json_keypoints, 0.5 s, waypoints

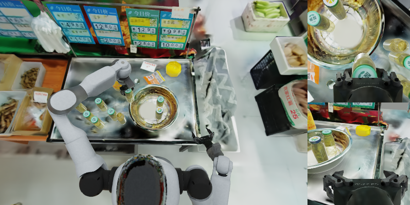R 307 -340 192, 80 22 -55, 27 -96 0, 102. L 547 157 255, 0 0 -100, -65 76 0, 62. Camera 43 -29 1297, 38 0 -92, 2 -100 0
{"right": {"points": [210.5, -366.9, 257.5, 290.6, -281.3, 191.5, 323.5, -398.6, 191.6]}, "left": {"points": [546.9, 157.9, 375.4, 520.5, 188.5, 255.3, 573.5, 126.3, 255.6]}}

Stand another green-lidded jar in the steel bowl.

{"left": {"points": [548.1, 32.6, 321.5, 532.7, 45.5, 201.5, 563.9, 19.9, 201.5]}}
